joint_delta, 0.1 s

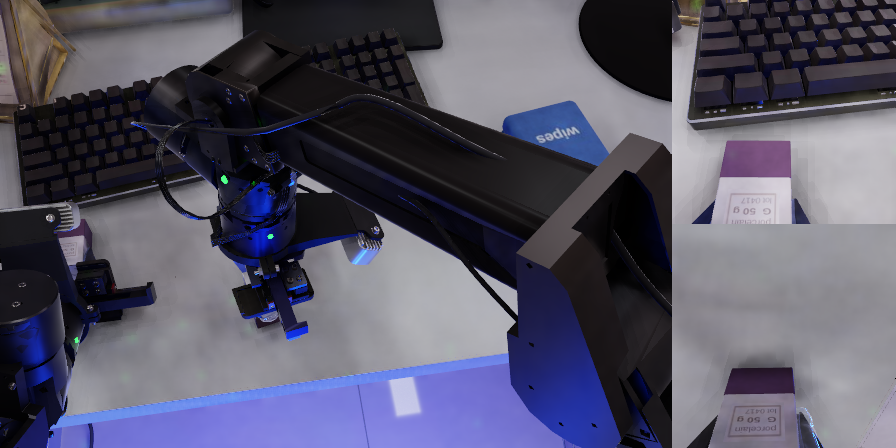R joints 34 135 120 -72 -3 116, 382 -31 35, -2 6 -100, -99 -13 2, 32. L joints -26 121 47 50 -20 -8, 466 140 15, 90 -7 -43, -8 -100 -1, 32. Camera 70 -27 611, 53 -12 -84, -23 -97 0

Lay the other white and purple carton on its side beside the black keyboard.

R500502507497499499493 L500500500500500500498
